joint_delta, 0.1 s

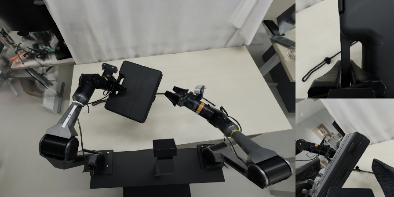R joints 11 62 -23 -53 -47 84, 254 -98 321, 63 78 -2, 58 -48 -66, 100. L joints -13 84 -69 -13 52 17, 342 176 255, 42 -28 -87, -44 -89 7, 14. Camera -102 25 956, 45 -1 -89, -5 -100 -1

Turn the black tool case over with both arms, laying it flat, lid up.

R503560466438451590500 L508466505482478519486
